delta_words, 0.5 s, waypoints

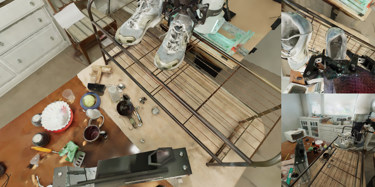R 149 407 489, 1 100 0, 92 -1 -40, 89. Camera 790, -1 89 46, 100 1 0

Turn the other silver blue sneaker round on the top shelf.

R right 1 up 2 away 2 tipaway 0
